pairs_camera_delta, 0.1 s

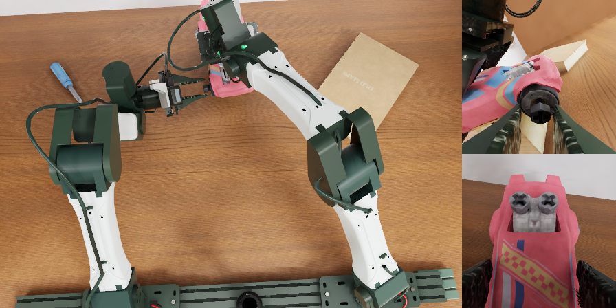R -11 -262 877, -12 -43 89, 98 -19 4, 82. L -68 -152 890, 98 -18 7, 17 97 15, 34. Camera 886, -1 -33 -94

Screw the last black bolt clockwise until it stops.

R: position x=-1 y=+5 z=+9 rotation rx=-1.1 ry=+0.3 rz=+0.2 grip=-10 | L: position x=-8 y=-4 z=+2 rotation rx=-33.4 ry=+6.4 rz=-3.0 grip=+1
